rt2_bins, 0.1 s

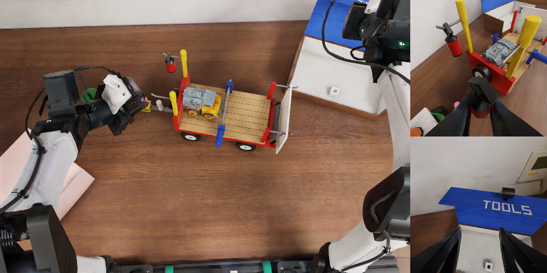R 533 -342 298, 83 -18 -53, -21 -98 0, 47. L 391 161 187, 49 -73 -47, -85 -52 -8, 22. Camera 23 28 898, 36 -2 -93, -4 -100 0

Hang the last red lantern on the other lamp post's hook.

0 133 123 130 127 127 124 133 128 129 128 128 128 128 211
